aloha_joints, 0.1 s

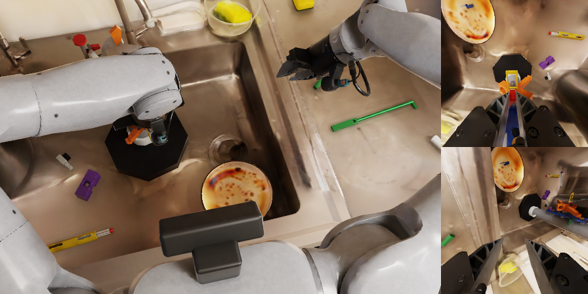R joints 43 -30 -62 -91 -36 -50 -5, 458 -240 290, 23 57 -79, -4 82 57, 37. L joints -32 -67 38 -106 -5 -1 -61, 427 73 268, 29 9 -95, -22 97 3, 9. Camera -71 19 1115, 43 -9 -90, -21 -98 0
[-0.566, -1.171, 0.656, -1.857, -0.085, -0.020, -1.073, 0.11, 0.743, -0.518, -1.083, -1.581, -0.625, -0.879, -0.086, 0.45]

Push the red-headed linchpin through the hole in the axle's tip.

[-0.570, -1.170, 0.656, -1.861, -0.087, -0.018, -1.074, 0.00, 0.744, -0.519, -1.082, -1.580, -0.623, -0.879, -0.084, 0.44]
